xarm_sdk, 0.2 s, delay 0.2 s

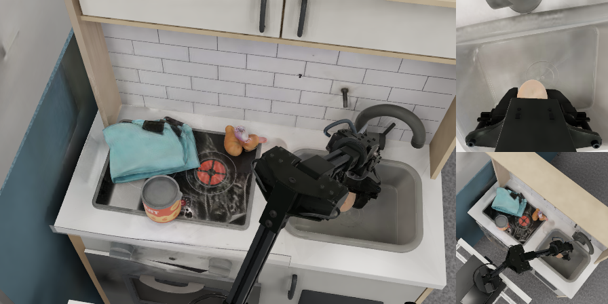R 312 -184 63, 0 1 -100, -19 -98 -1, 34. Camera -196 -37 951, 54 7 -84, 12 -99 0
arm.set_servo_cartesian([312.4, -183.8, 63.2, -179.5, -0.1, -11.1])
arm.set_gripper_position(598)

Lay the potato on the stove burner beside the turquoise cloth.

arm.set_servo_cartesian([309.4, -125.3, 105.7, -179.4, 0.5, -0.4])
arm.set_gripper_position(0)
